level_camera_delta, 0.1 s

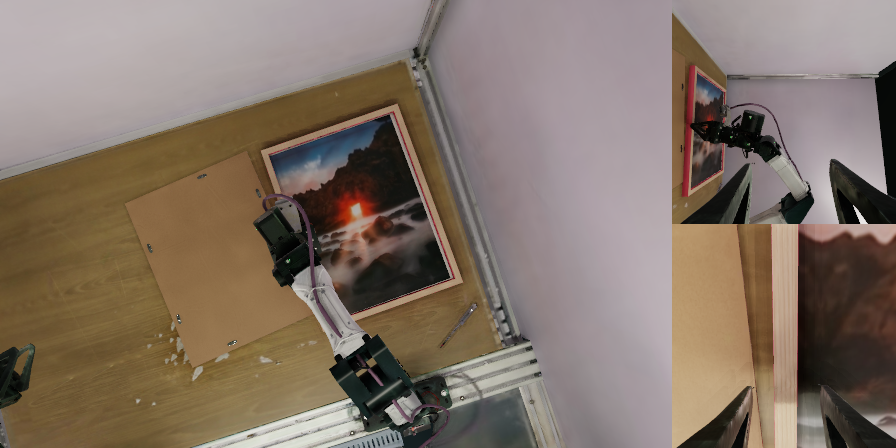R -94 1196 69, -9 96 28, 95 0 33, 32. L -525 911 -142, 60 0 80, -2 -100 1, 38. Camera 1233, 0 100 8, 100 0 0

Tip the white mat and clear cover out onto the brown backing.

R500517500497500497499 L500500500500500500499
